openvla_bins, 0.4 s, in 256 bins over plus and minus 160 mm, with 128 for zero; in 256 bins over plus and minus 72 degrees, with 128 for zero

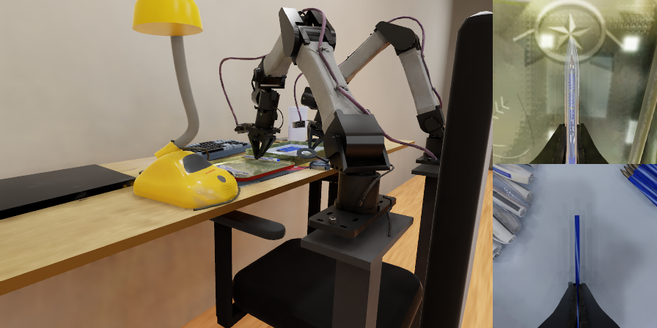R 242 -62 1162, -34 93 12, -6 -15 99, 1. L 38 -28 967, -17 94 29, 60 -14 79, 7. Camera 198, 0 -98 -20

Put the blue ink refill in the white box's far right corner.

133 121 127 125 125 148 0 128 136 129 128 127 128 62
